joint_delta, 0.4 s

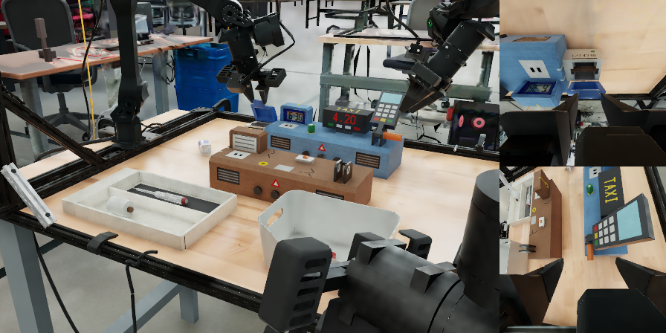R joints -47 85 65 -56 -31 -36, 162 -201 161, -20 50 -84, 96 -6 -27, 79. L joints 29 92 64 -46 -21 124, 209 191 124, 43 -6 -90, 6 100 -4, 32. Camera -844 -372 426, 81 45 -38, 49 -87 -1

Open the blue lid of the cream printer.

R500500500500500500501 L546532558456552538497
